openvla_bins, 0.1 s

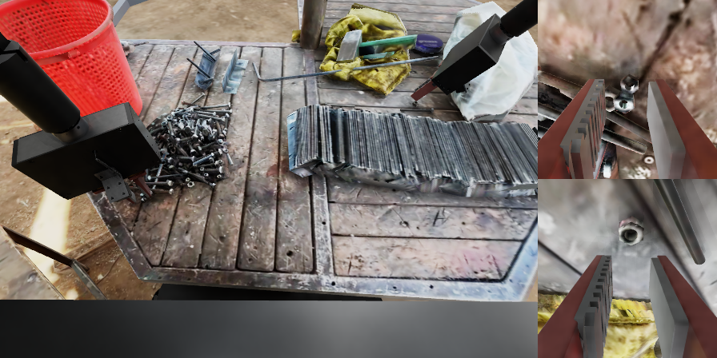R 349 -201 590, -32 31 90, -60 67 -44, 17. L -229 24 447, 6 52 85, -90 39 -18, 20. Base. Head 0 57. Camera 417, 1 -55 -84

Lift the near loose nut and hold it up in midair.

128 128 128 128 128 128 64 128 129 129 128 128 128 74 128 128 128 128 128
